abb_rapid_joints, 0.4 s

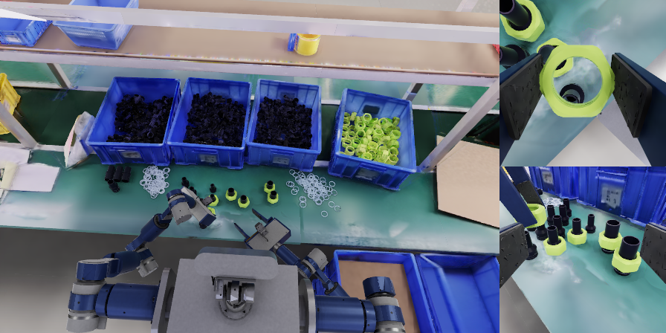R joints -97 71 49 -126 7 33 2, 364 -7 138, 68 68 -26, 71 -71 1, 85. L joints -112 -93 141 -123 -14 117 -16, 398 150 109, 25 -24 -94, -71 -71 -1, 47. Camera -110 -19 1246, 55 1 -84, 5 -100 3
T_ROB_R: MoveAbsJ [-97.0,71.4,49.1,-126.3,6.7,33.2,2.4], vmax, fine, tool0;
T_ROB_R: g_MoveTo 85.3;
T_ROB_L: MoveAbsJ [-111.6,-92.8,141.2,-122.8,-13.7,117.5,-16.0], vmax, fine, tool0;
T_ROB_L: g_MoveTo 47.3;

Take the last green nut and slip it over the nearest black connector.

T_ROB_R: g_MoveTo 85.9;
T_ROB_L: MoveAbsJ [-110.2,-91.0,140.6,-125.9,-13.9,118.3,-15.6], vmax, fine, tool0;
T_ROB_L: g_MoveTo 41.9;
